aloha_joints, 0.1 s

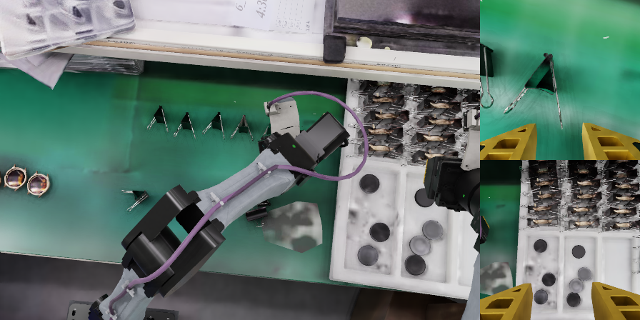R joints -14 76 99 -83 -6 -12, 274 -278 314, 51 -1 -86, 0 -100 1, 38. L joints -44 122 88 -40 -25 -57, 379 -42 39, 48 11 -87, 28 -96 3, 28. Camera 57 10 1046, 27 3 -96, 10 -100 0
[-0.769, 2.124, 1.539, -0.690, -0.428, -0.990, 0.31, -0.237, 1.332, 1.732, -1.452, -0.110, -0.212, 0.41]

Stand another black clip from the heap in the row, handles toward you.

[-0.759, 1.883, 1.247, -0.305, -0.316, -0.601, 0.32, -0.237, 1.332, 1.732, -1.452, -0.110, -0.212, 0.41]
